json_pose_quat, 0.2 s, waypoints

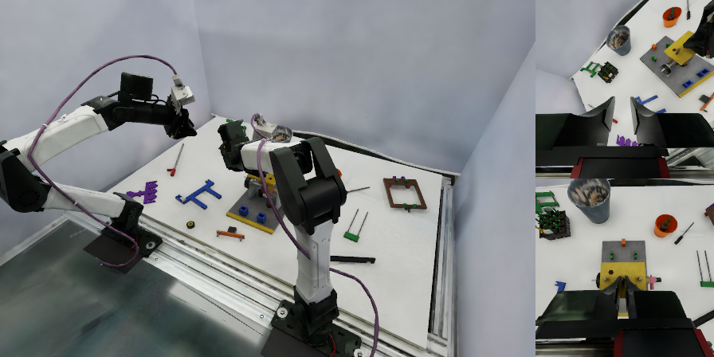R 332 5 154, 87 0 -48, -1 -100 -1, 7. L 284 240 266, 83 -39 -41, -54 -76 -36, 32. Camera -290 -340 692, 68 37 -63, 47 -88 -1
{"right": {"position": [0.332, 0.005, 0.154], "rotation": [0.004, -0.862, 0.006, -0.507], "gripper": 0.007}, "left": {"position": [0.284, 0.240, 0.266], "rotation": [0.010, 0.766, -0.343, 0.544], "gripper": 0.032}}

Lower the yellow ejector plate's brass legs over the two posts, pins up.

{"right": {"position": [0.334, 0.008, 0.134], "rotation": [0.006, -0.860, 0.012, -0.510], "gripper": 0.000}, "left": {"rotation": [0.011, 0.766, -0.343, 0.544], "gripper": 0.033}}
